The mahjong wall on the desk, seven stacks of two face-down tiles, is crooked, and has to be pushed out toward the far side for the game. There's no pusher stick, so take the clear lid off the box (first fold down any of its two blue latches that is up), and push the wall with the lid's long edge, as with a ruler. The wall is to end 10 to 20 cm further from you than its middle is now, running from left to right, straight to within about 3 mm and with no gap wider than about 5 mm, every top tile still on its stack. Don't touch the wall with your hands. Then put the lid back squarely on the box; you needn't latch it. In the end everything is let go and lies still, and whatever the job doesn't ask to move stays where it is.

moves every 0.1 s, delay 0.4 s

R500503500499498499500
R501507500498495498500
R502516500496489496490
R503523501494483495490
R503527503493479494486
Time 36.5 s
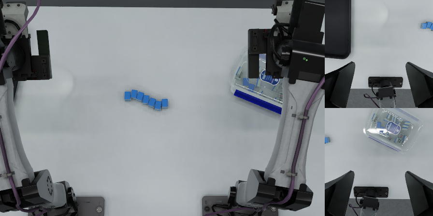C571 R560724352499587549600500503087 L424724351498588547600501503087

R503527504494476493492
R503530506493474493487
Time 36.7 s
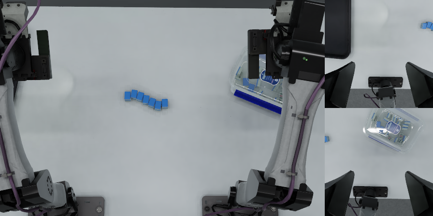C571 R561726352499588547600499506084 L424724351498588547600501503087

R503531506493473493492
R503531507493473494487
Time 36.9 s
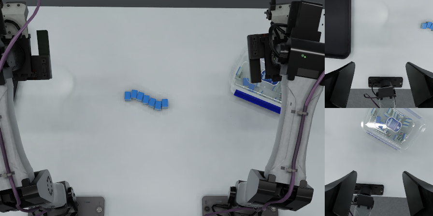C571 R561731351498591542599496514075 L424724351498588547600501503087

R503531506493473494492
R502531506493472494487
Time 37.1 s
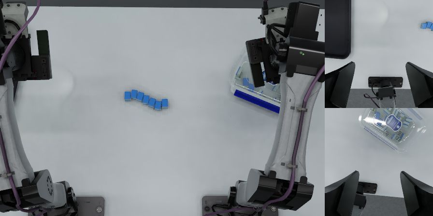C571 R562735351497593538597493525067 L424724351498588547600501503087

R502531505492472494492
R502531505492472493487
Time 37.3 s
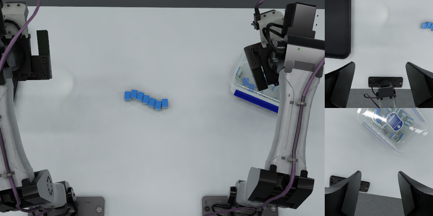C571 R564740351496594533593491537060 L424724351498588547600501503087

R503532504492473493492
R504532503492473492487
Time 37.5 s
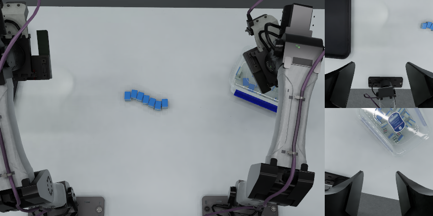C571 R564745352495596528587490548052 L424724351498588547600501503087

R505532502491473491492
R507531502491473491487
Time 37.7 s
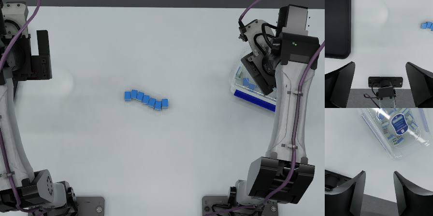C571 R565750352494597523580490559045 L424724351498588547600501503087

R508531502491474490492
R507522501493481492495
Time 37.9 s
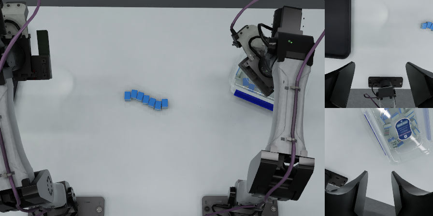C571 R564755352494598519571491569037 L424724351498588547600501503087

R505520500495486494500
R504518500496491496500
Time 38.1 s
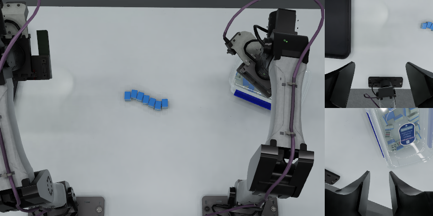C571 R565760353495599514562492578029 L424724351498588547600501503087

R504519498496493497500
R503518498496494497500
